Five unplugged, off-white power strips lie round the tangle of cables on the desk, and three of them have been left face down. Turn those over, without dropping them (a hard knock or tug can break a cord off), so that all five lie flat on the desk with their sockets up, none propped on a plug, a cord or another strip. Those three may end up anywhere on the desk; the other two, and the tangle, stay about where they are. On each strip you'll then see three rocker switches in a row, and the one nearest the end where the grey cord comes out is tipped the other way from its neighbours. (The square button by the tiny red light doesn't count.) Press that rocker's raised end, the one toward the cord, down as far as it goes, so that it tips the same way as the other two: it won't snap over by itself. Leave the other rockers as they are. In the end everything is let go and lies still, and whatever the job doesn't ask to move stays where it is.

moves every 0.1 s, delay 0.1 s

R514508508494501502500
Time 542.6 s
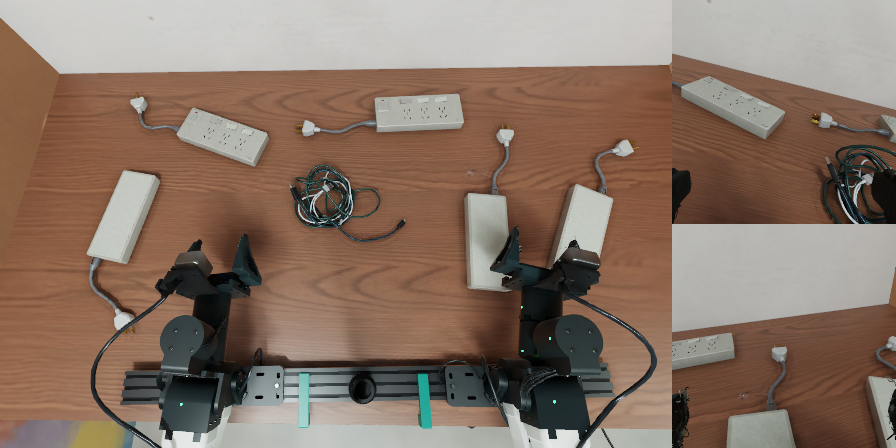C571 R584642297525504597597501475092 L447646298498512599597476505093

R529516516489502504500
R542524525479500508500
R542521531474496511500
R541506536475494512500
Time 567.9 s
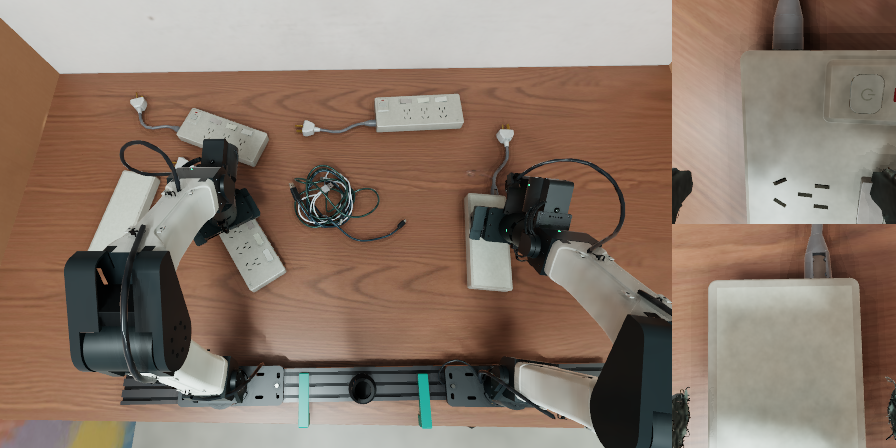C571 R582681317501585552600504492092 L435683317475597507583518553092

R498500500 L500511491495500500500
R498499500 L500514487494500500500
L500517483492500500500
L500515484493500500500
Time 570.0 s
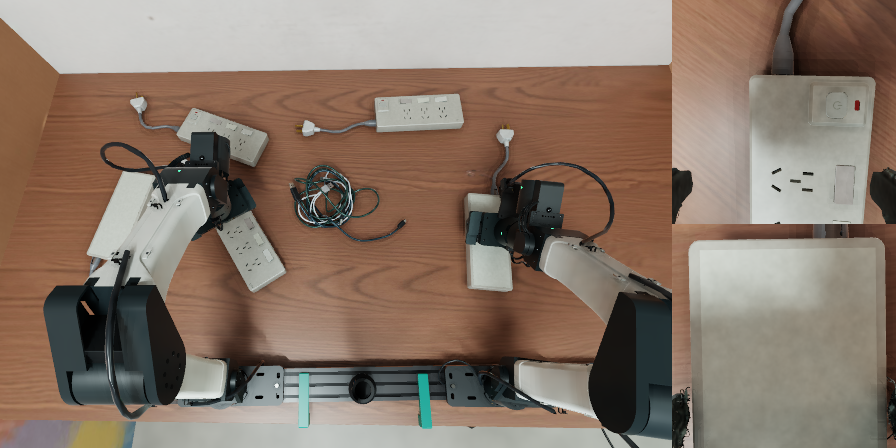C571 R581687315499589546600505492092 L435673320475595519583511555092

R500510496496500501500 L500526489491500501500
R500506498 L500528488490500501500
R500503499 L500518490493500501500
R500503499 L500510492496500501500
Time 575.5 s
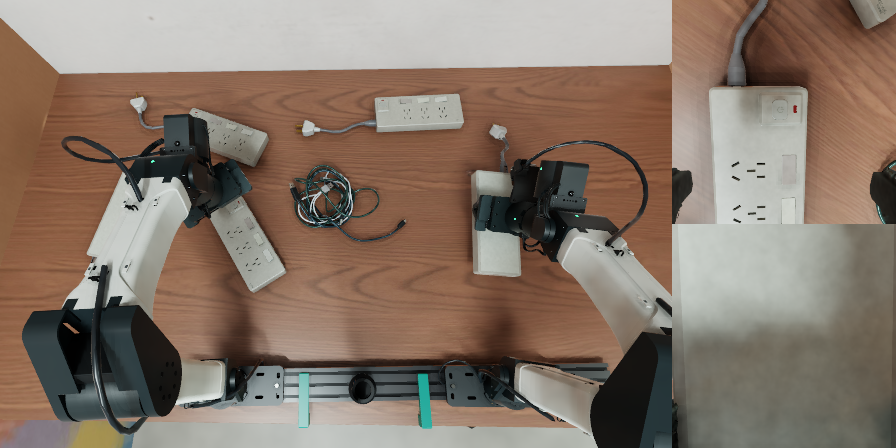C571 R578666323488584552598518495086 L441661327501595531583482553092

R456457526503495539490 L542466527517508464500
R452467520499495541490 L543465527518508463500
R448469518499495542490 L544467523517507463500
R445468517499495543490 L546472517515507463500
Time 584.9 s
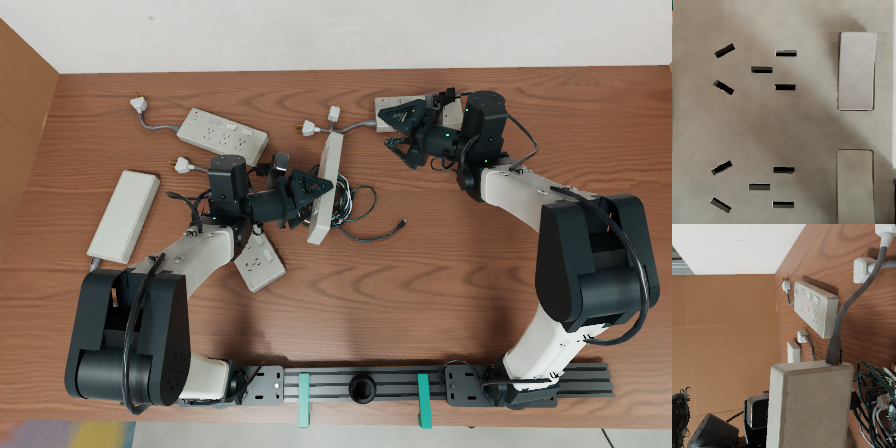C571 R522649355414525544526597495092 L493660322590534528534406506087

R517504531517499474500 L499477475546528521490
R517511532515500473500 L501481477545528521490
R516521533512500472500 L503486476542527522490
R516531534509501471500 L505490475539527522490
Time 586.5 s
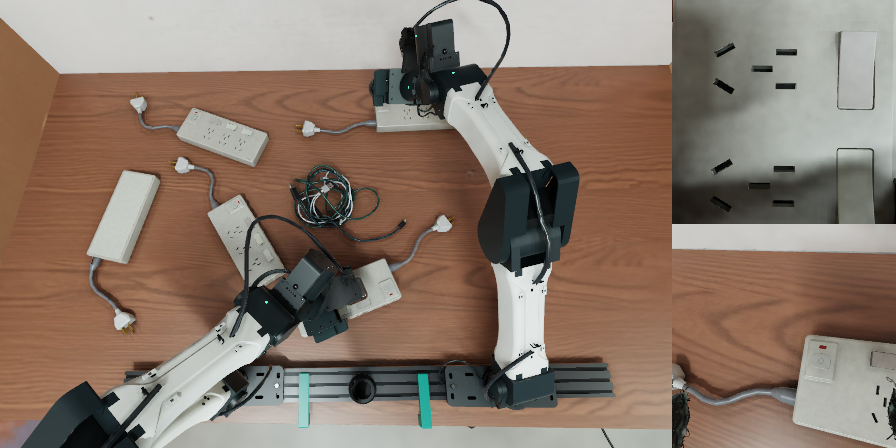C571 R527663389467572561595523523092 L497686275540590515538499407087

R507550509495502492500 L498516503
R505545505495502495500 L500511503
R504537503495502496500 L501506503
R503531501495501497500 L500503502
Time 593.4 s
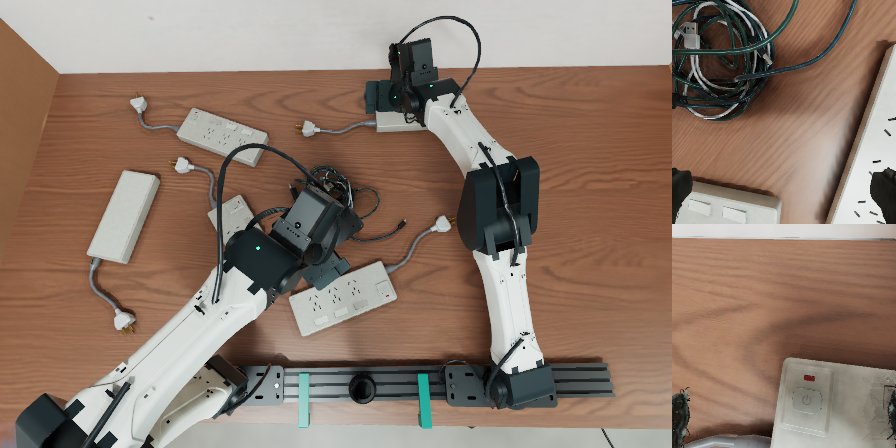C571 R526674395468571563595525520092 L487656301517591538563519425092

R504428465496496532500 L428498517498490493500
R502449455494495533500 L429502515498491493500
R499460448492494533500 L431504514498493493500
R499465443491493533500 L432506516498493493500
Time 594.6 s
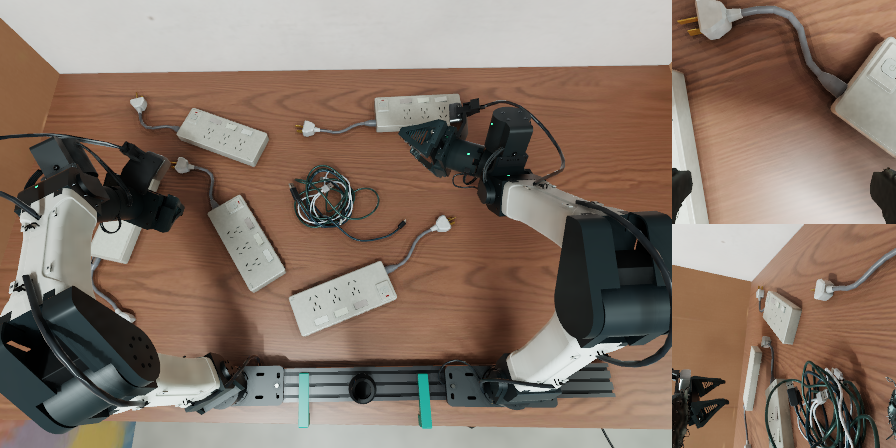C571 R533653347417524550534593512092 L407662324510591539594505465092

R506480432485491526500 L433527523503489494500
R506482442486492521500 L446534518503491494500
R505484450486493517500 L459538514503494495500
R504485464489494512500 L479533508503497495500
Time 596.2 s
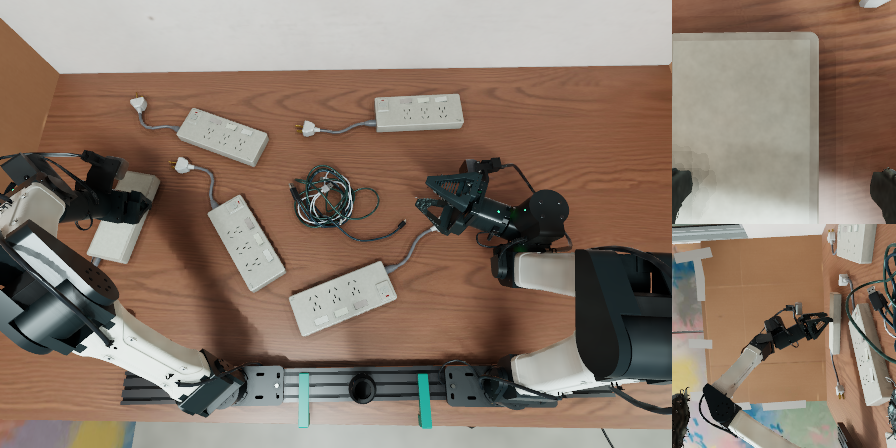C571 R537646318409500541499600498092 L381681332510590544598500479092

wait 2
L492500501
L483500503499500499500
L479498504
L477492507
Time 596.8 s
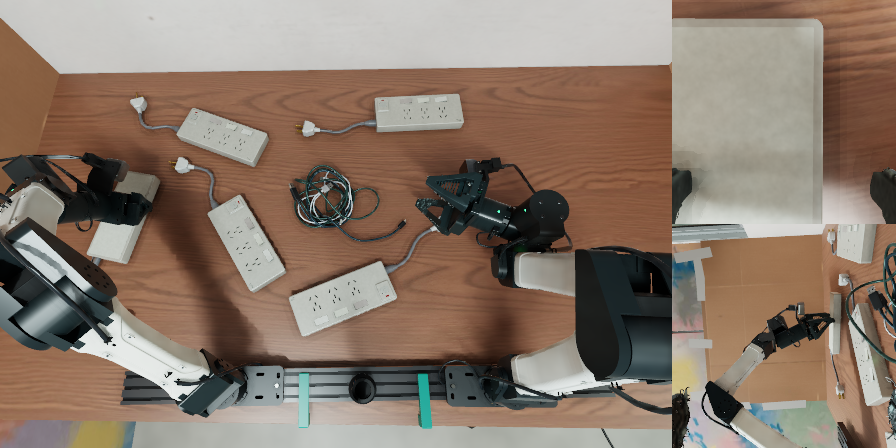C571 R537646318409500541499600498092 L379684332512590541598496480092

L484488507502501503500
L490488508502502503500
L494491506502502502500
L495492505
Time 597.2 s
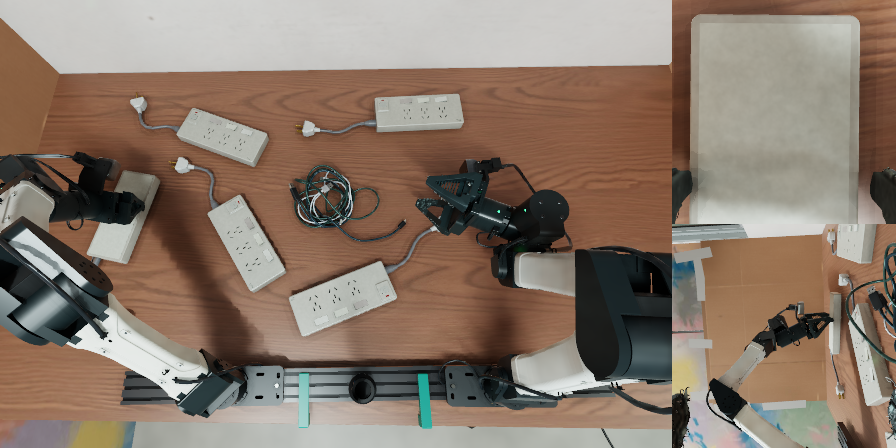C571 R537646318409500541499600498092 L376683332512590541598497480092

L495492505
L495492505
L496493504
L497496502
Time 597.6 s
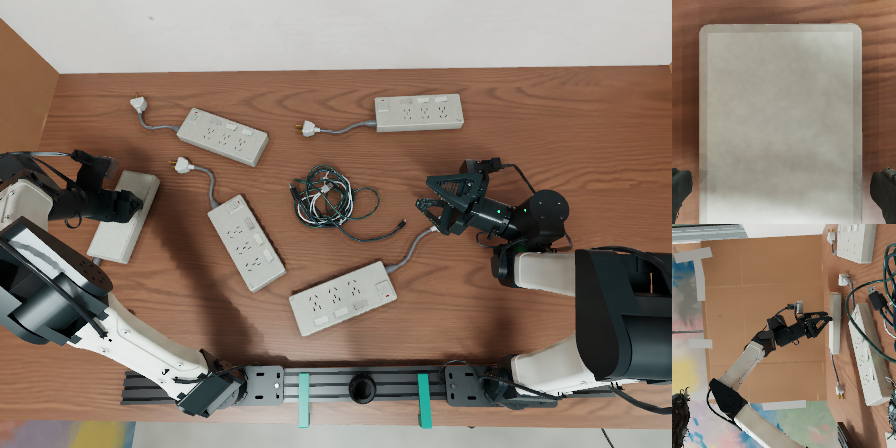C571 R537646318409500541499600498092 L376682333511590542598498479092

L499498501
hold
hold
hold
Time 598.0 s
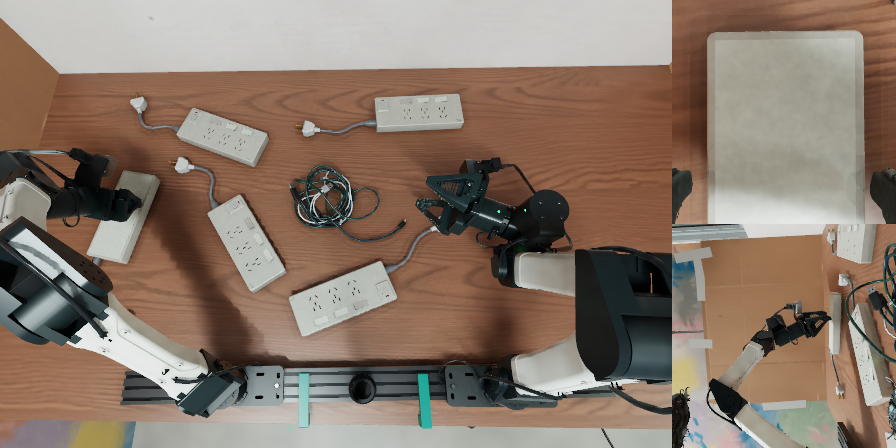C571 R537645318409500541499600498092 L375681334511590543598498478092

L500503499499499500500
L500506499498499499500
L501506499
L501508498
L501508498498499499500
L501508498
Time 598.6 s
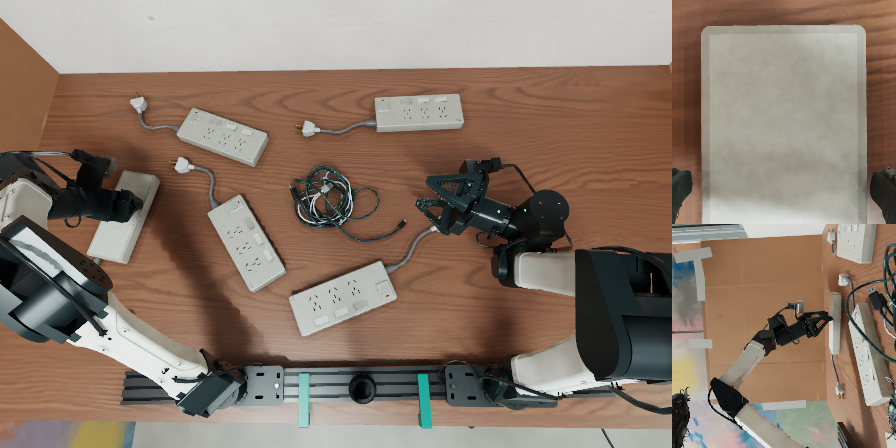C571 R537645318409500541499600498092 L375682333512590542598497478092

L501510498
L501510498498500499500
L501508498
L501509498498499499500
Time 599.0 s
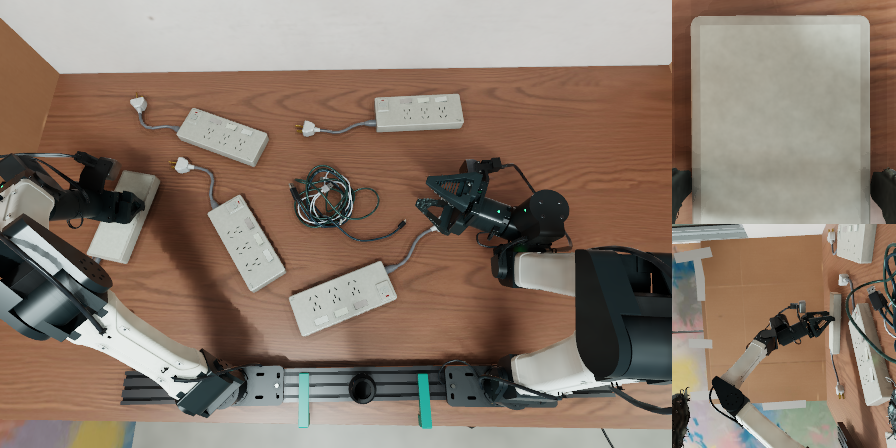C571 R537645318409500541499600498092 L376685333513591540598496478092

L501509498498499499500
L501508498
L501509498498500499500
L502509498
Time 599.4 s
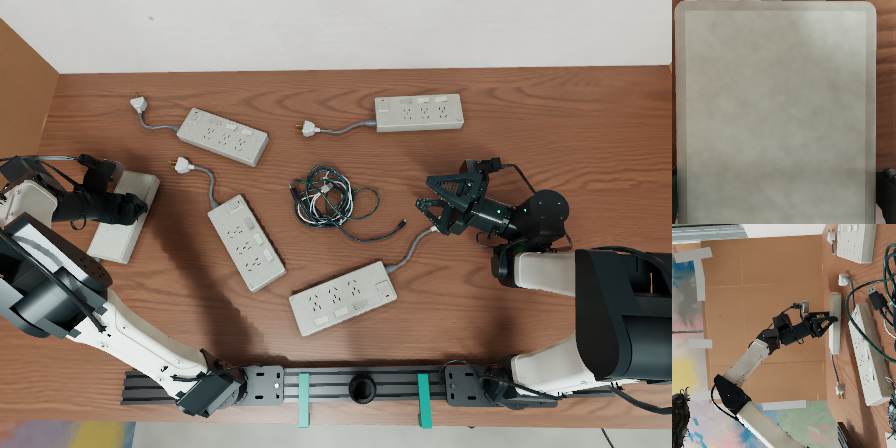C571 R537645318409500541499600498092 L376687333514591539597494478092

L501508498498499499500
L501505498
L501504499
L501503499
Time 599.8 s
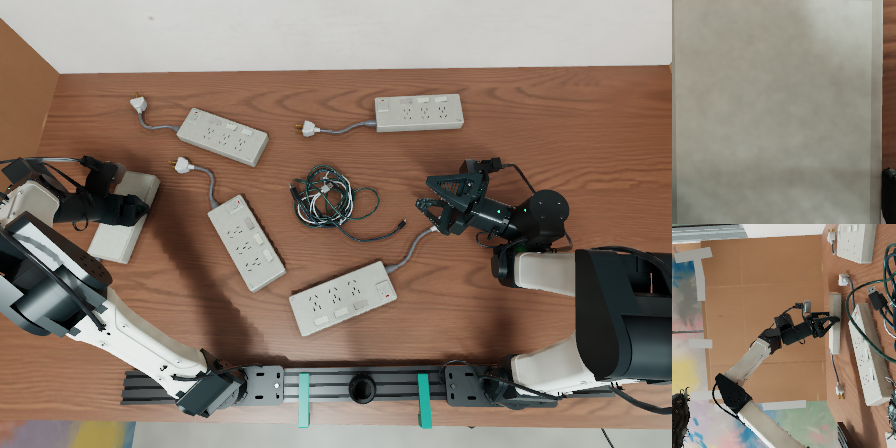C571 R537645318409500541499600498092 L376688332515591538597493478092

L501503499
L501503499
L501503499
L500503499
L501503499
L500502499
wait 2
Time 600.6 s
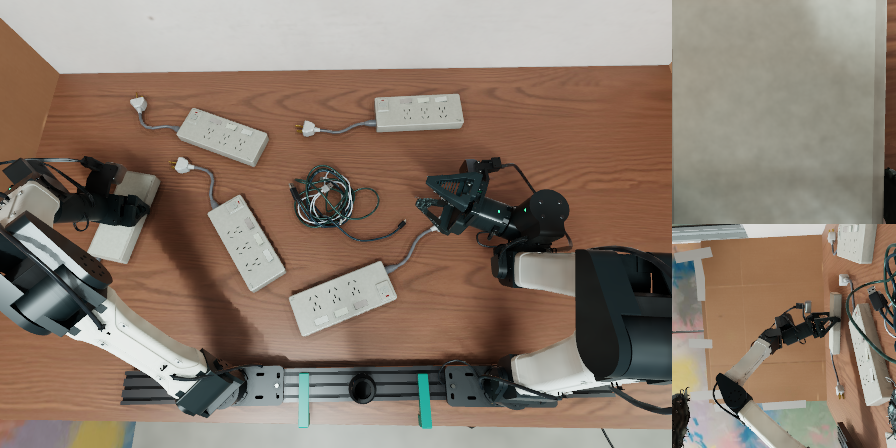C571 R537645318409500541499600498092 L376689332515591538597492479092

R494500508 L500501499500500500482
R489501516500501500500 L500500499500500500482
R484503530500504500500 L499485501503501503489
R479511540497506500500 L497469504505501505489
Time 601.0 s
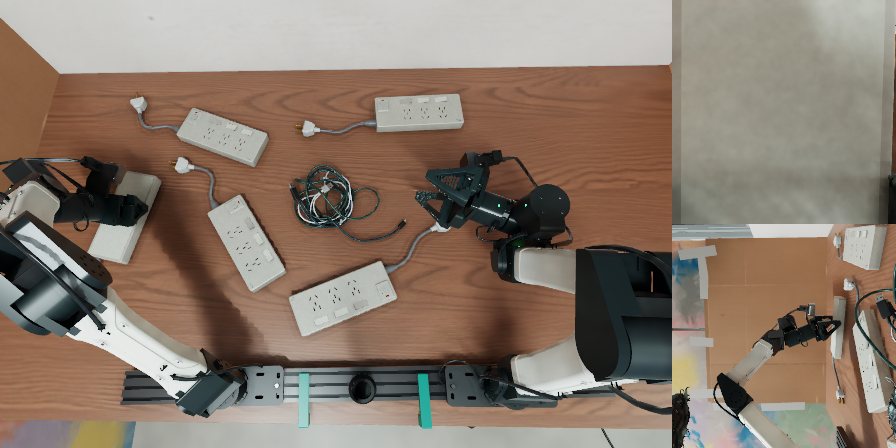C571 R535642322409498541499600503092 L376689332515591538598493479087

R477516547495508500500 L496449507508500507489
R476516549496510499500 L494429509510500509490
R472515538497510499500 L513413513508499497490
R470515527497510499500 L530404518507498485490
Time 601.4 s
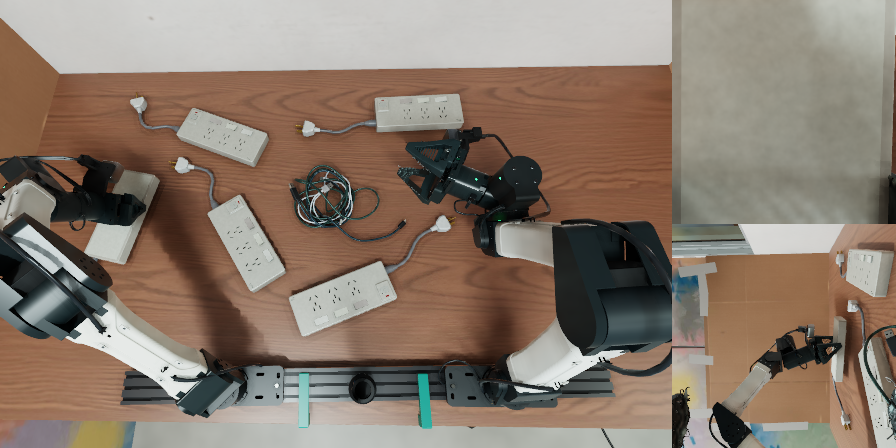C571 R527643334411498545498600501092 L377684331516592536598491480087

R472516513497507499500 L548413524508496477490
R476517505497505498500 L566425529510496473490
R482517501497503498500 L582440525508495468490
R486517499497502498500 L588443521507495466490
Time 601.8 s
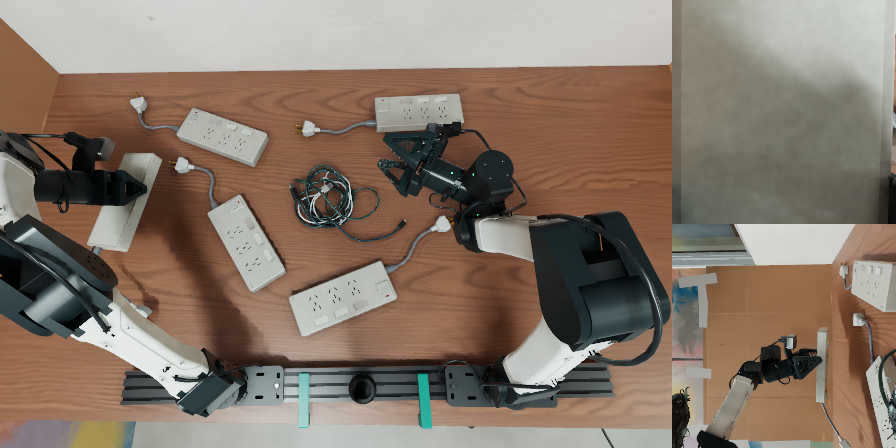C571 R519642337412498548498600501092 L392667334536587534593467485087

R491517500496501498500 L591444518506494465490
R494517501496501498500 L594448512504493463490
R496517501497501498500 L596453510503493462490
R496517501497501498500 L596455509502493461490
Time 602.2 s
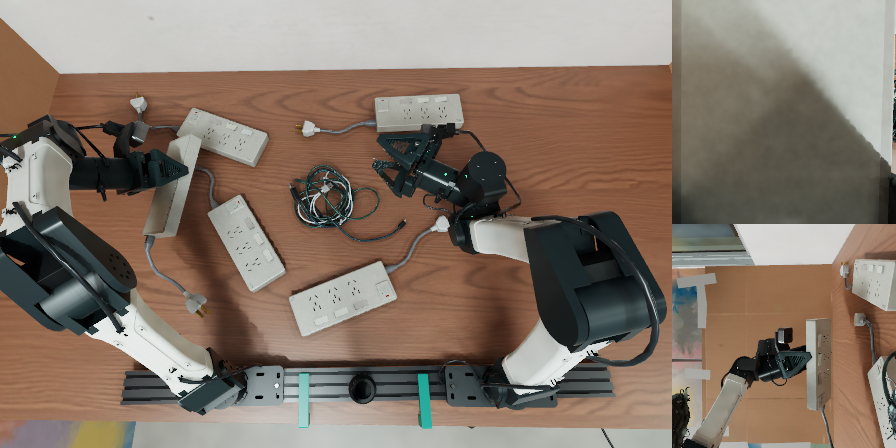C571 R517642337413498549498600501092 L419661338560572534578439490087

R496517500497501498500 L596455507501493460490
R496517500497501498500 L597455504499494459490
R497515500497500498500 L590455499496495460490
R499511500 L584457493492496461490
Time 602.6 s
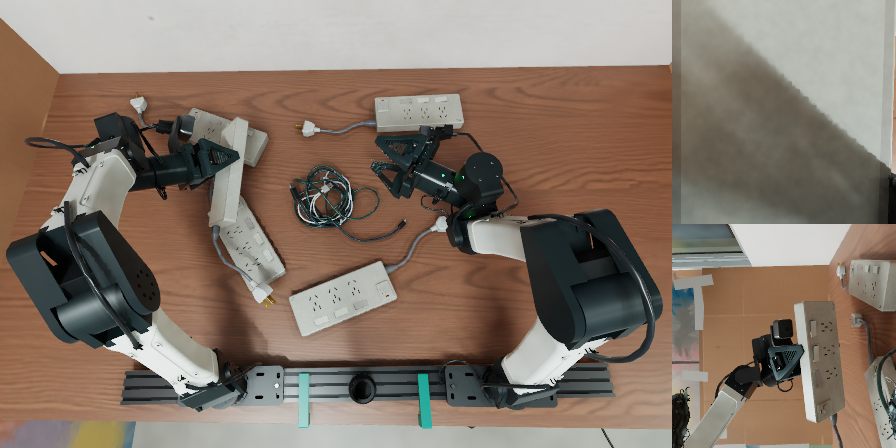C571 R516644337413499549499600500092 L447658344576550542559420489087

R500507499 L572461488488498463490
R500503499 L564466484484500466490
R500502499 L560473484482501468490
R500502499 L558477485482502471490
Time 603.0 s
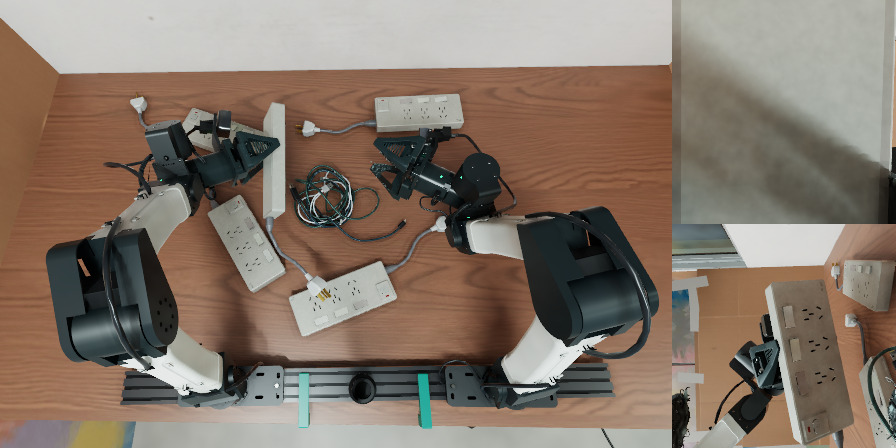C571 R516646338413500549500600499092 L469653346584526547536408486087

R500502499 L564481487481502472490
L568489491479502473490
L565500496478500479490
L558505500479498484490
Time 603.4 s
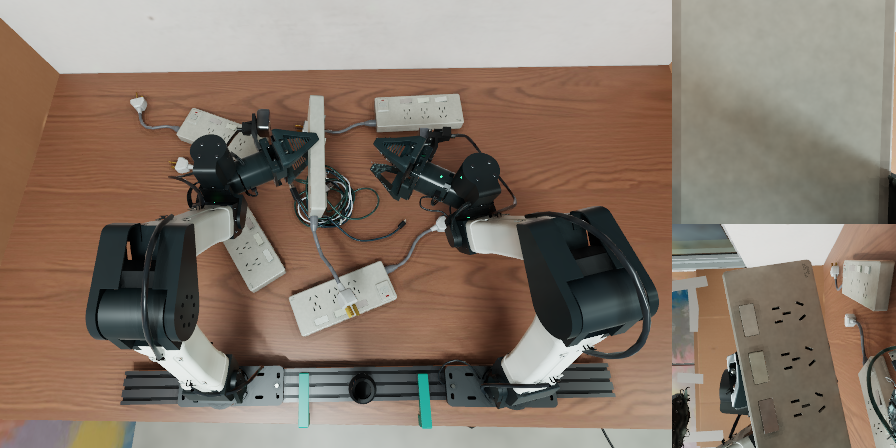C571 R516646338413500549500600499092 L495647342592504540508401491087

L541498505487495491490
L528492507493494494490
L513487509498494496490
L505486509501495497490
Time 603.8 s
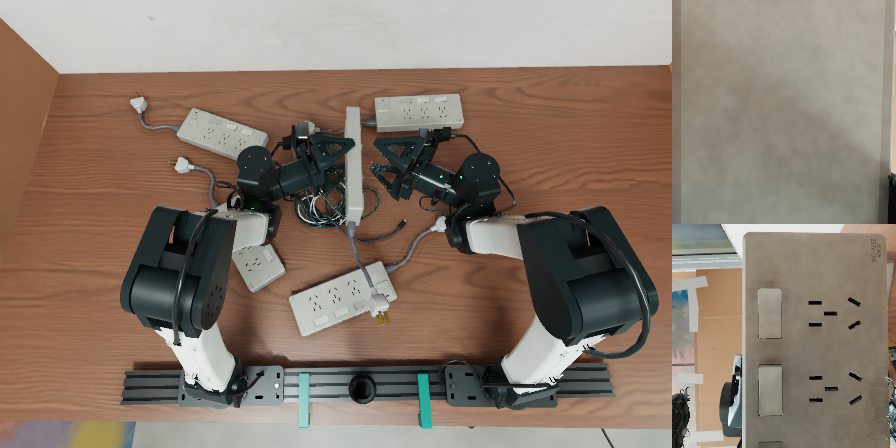C571 R516646338413501549500600499092 L507651341591504540503400505087

L501484508503497498490
L501483506504498498490
L502483505504499498490
L502483504504499498490
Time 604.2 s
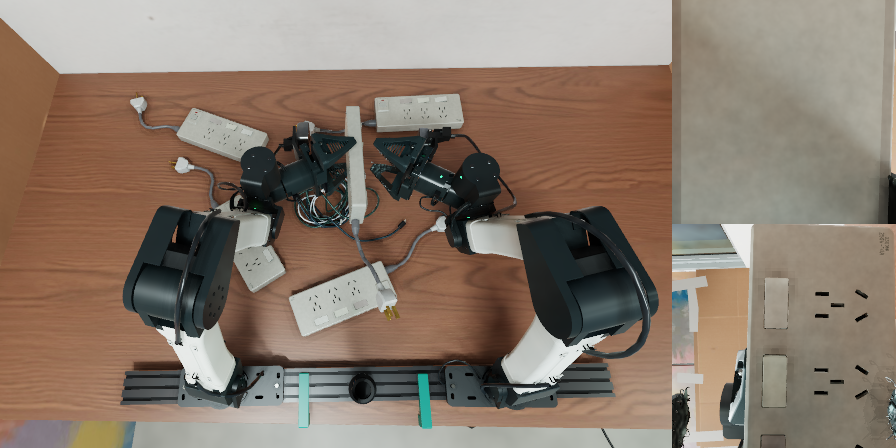C571 R516646338413501549500600499092 L507651342590505543502400507087

L502483504504500499490
L502486502504500499490
L502488500503500499490
L502491499
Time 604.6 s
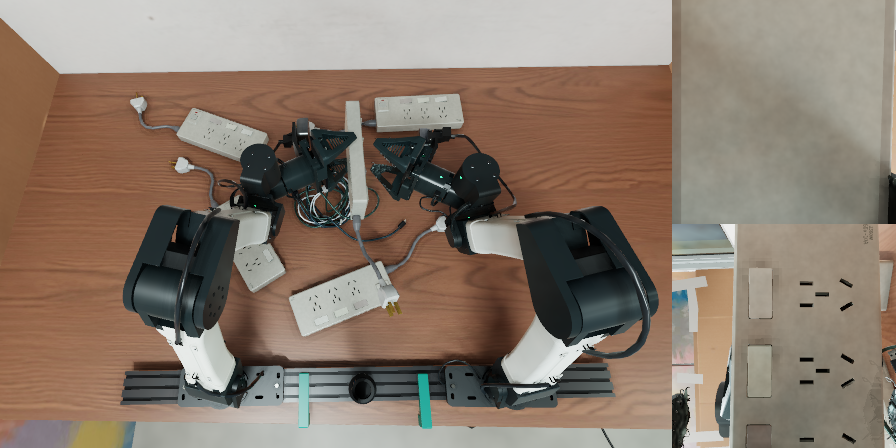C571 R516647338413501549500600499092 L507649344590503544501400505087

L501492499
L500492499
L499492499
L499494500
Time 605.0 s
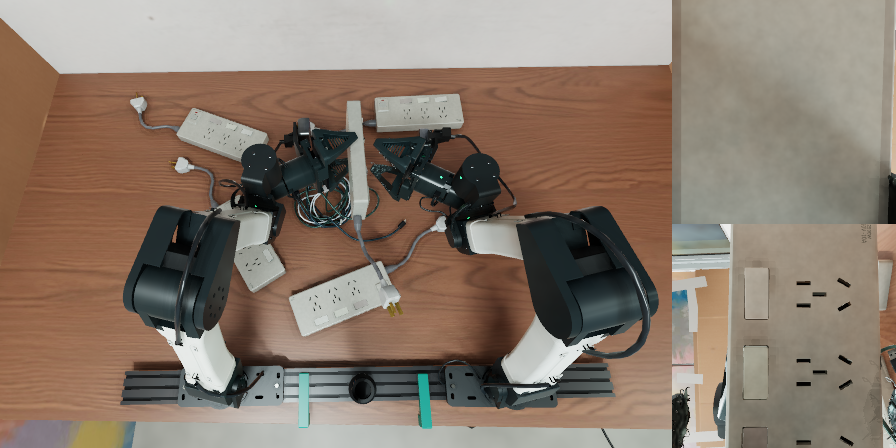C571 R516647337413501549500600499092 L508649344590503544501400505087

L500497500
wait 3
R500501500
R500502500
R500502500
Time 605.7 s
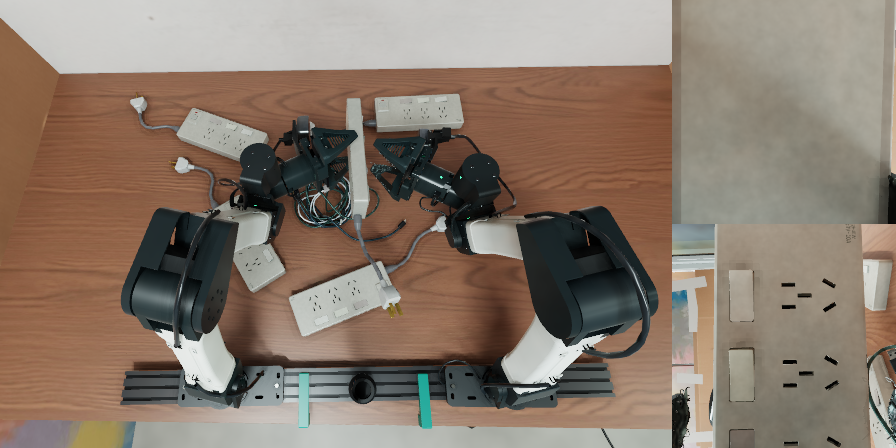C571 R516647337413501549500600498092 L508647343590502544500400503087

hold
hold
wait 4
R497499499
R495499497500499500500
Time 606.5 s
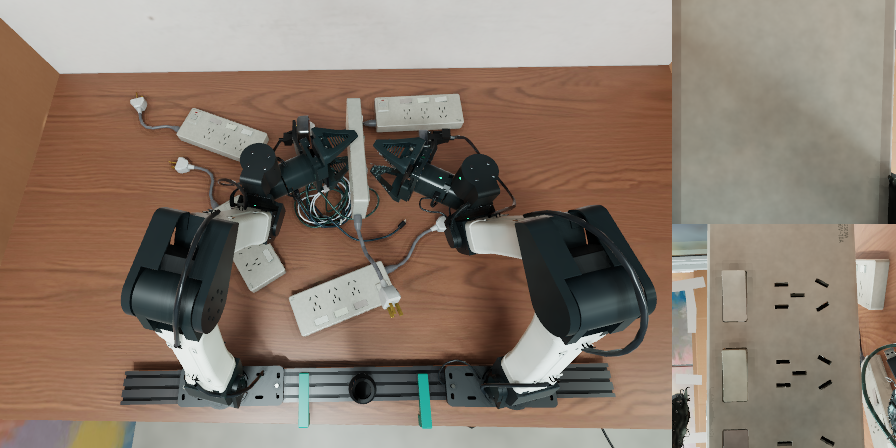C571 R516648337413501549500600498092 L508647344590502544500400503087

R494500497
R495499497500499500500
R494499497500499500500
R495499497
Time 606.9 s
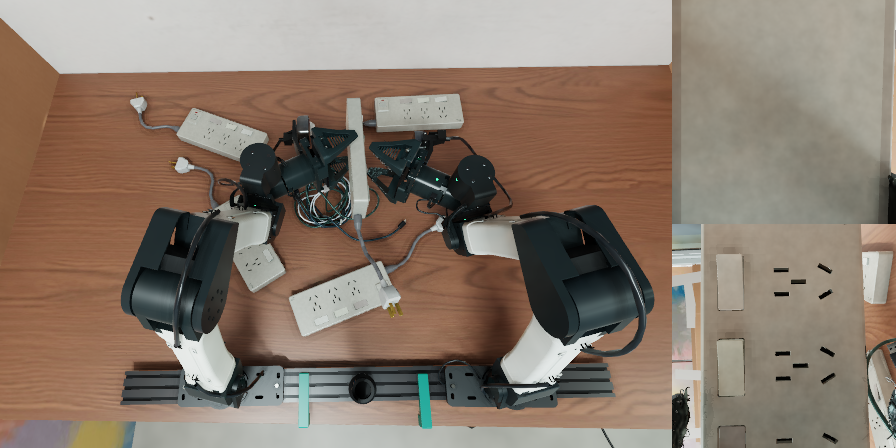C571 R514648336412501547500600498092 L508647344590502544500400503087

R495499497500499500500
R495499497500499500500
R495498498
R494498497501499500500
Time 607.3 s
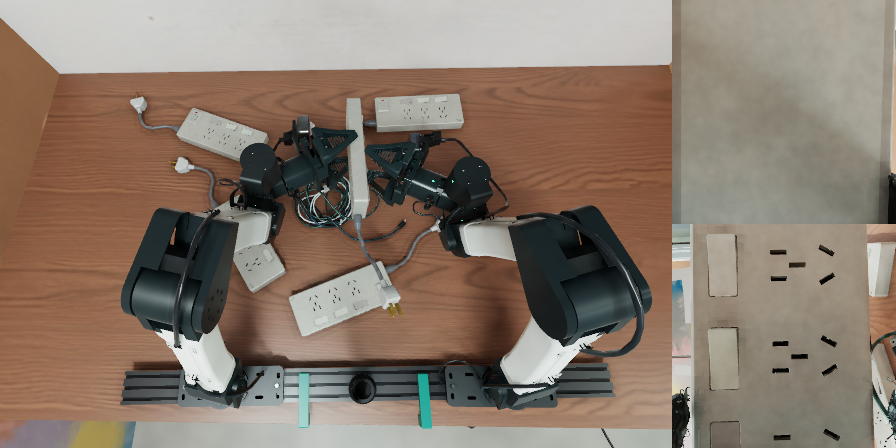C571 R512648335411501545500600498092 L508647344590502544500400503087

R494498497501499500500
R495498498
R495498498501499500500
R495498497500499500500
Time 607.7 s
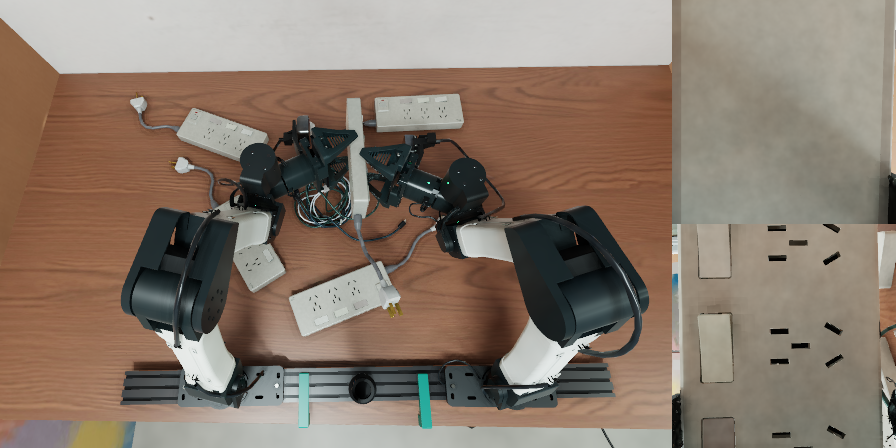C571 R510648333410501543500600498092 L508647344590502544500400503087

R495498498
R495498497501499500500
R494498497501499500500
R495499497
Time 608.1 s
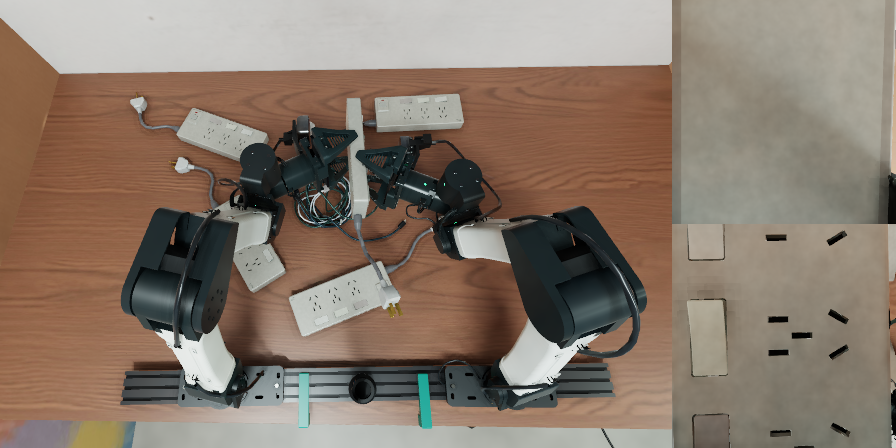C571 R507648332409501541500600498092 L508647344590502544500400503087

R497499499
hold
hold
R500498501
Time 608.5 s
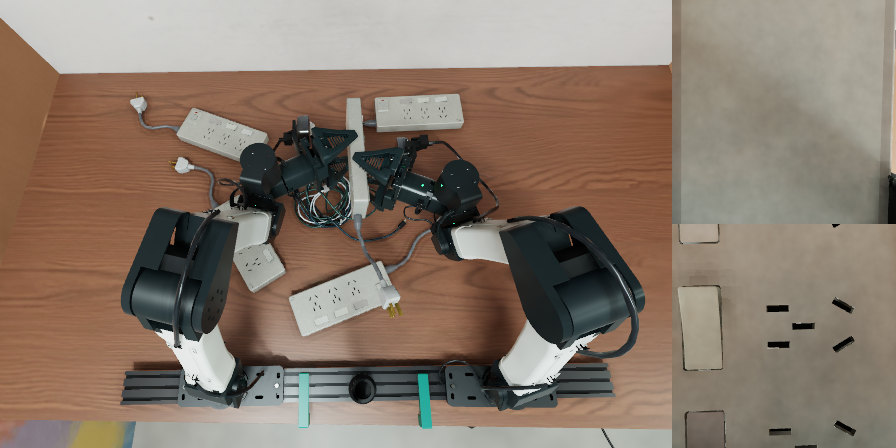C571 R506648331409501541500600498092 L508647344590502544500400503087

R500499501
R501498501
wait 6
R500499501500500500482
R500499501500500500482
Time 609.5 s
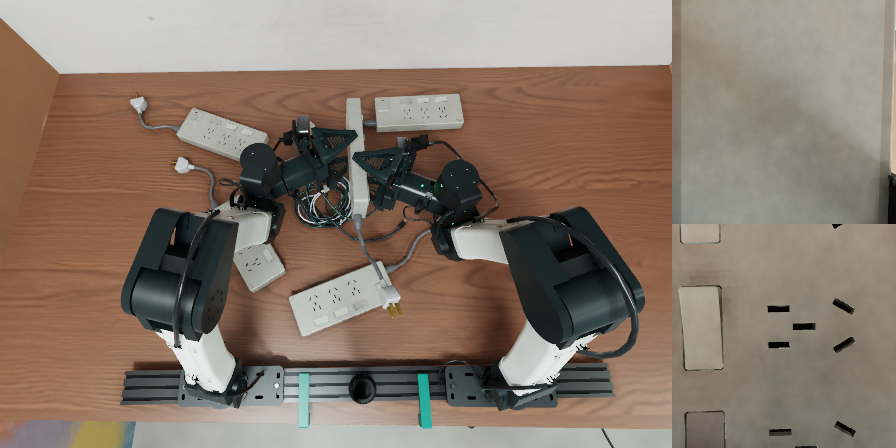C571 R506648332409501541500600499089 L508647344590502544500400504087

R500500500499499500488
R500500500499499500488
R500500500499499500488
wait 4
L500499500501500500514
L499500500501500500507
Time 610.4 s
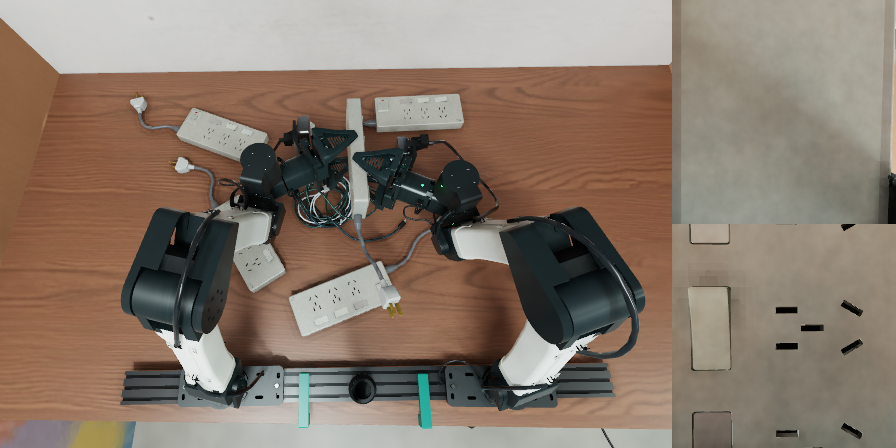C571 R506647332409501541500600499087 L508648344590502544500400504087

L499500500501500500505
R500498500
R500498500
hold
R513498509500502501490 L487501507501497501500
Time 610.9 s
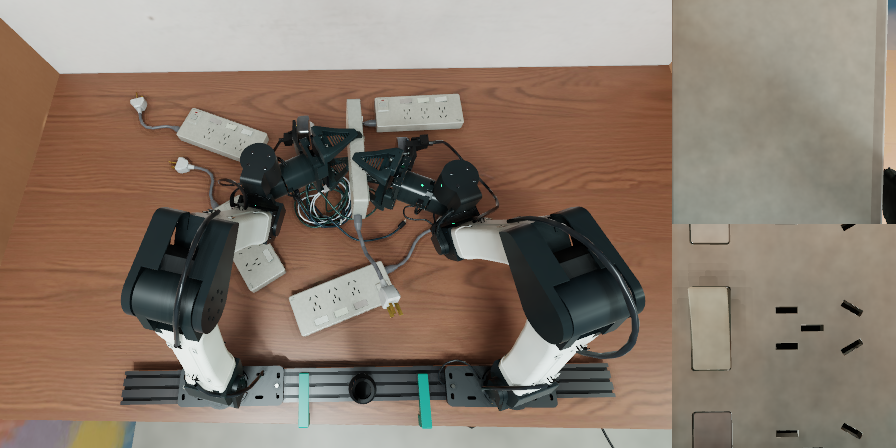C571 R506648332409501541501600498087 L508647344590502544500400504093

R526499517500505501490 L475501513500494501500
R547501524500505495490 L460502519500494508500
R564503532501506489490 L445502527499494516500
R565497525507504483490 L443497524503496522500
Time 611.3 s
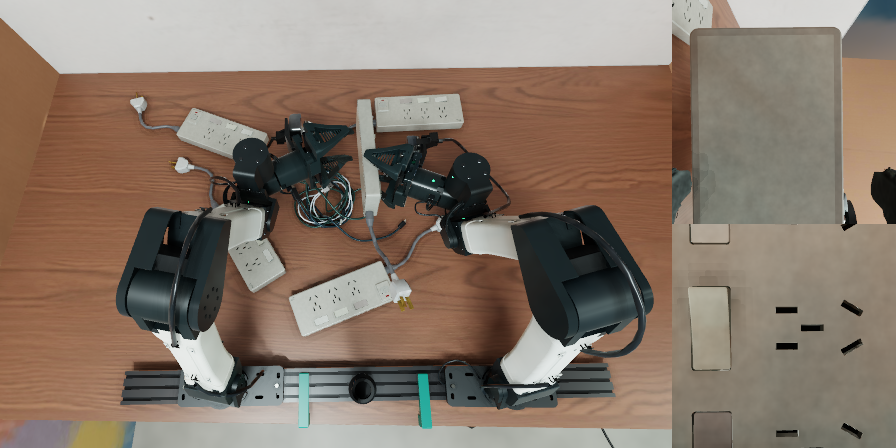C571 R516653335410509543504599487087 L500649348588508548504401510093

R550475516519496480490 L452491515508502524500
R539462509527491477490 L458494511509505526500
R536461508531488474490 L457498511509506527500
R540469508531488470490 L453500513510506530500
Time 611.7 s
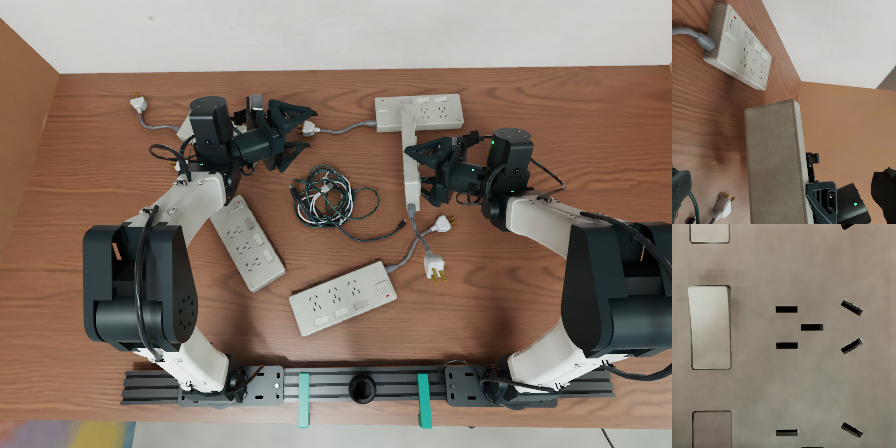C571 R535660339416535542524593471087 L483649356581532549526405518093

R546476510530488467490 L449502516510505533500
R549482511530488463490 L445512520507504536500
R552486513529488460490 L442525521503503538500
R552491512526488458490 L441533520500502539500
